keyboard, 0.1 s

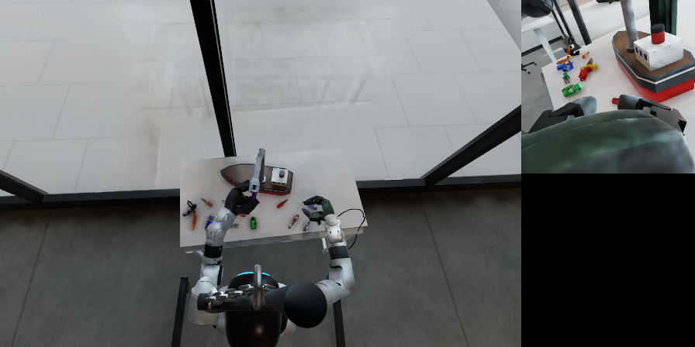R 189 1002 319, -91 27 31, 38 29 88, 23, tips -29 70 131, -24 95 129, -57 44 58. L -13 806 293, 63 -77 -9, 16 1 99, 37, tips 24 56 122, 25 98 127, 50 34 46. Camera 1100, 1 91 42, 100 -1 0

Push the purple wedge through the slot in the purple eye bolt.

R> d6 f5 w2 k1 l4 z6 L> a1 f1 x36
